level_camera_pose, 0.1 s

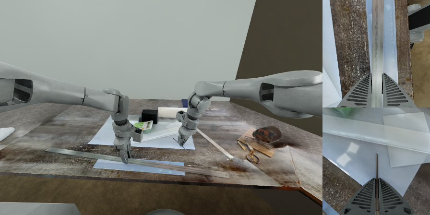R 124 564 612, -13 96 23, 85 -1 52, 6. L -182 565 498, -1 100 1, -17 1 -99, 28. Base. Camera 584, 0 46 89, 100 0 0
R531641403487596523585499552006 L455641374499600501483501401028 B500500500

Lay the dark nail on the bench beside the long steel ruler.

R531641403487597522585499552000 L455641374499600501483501401000
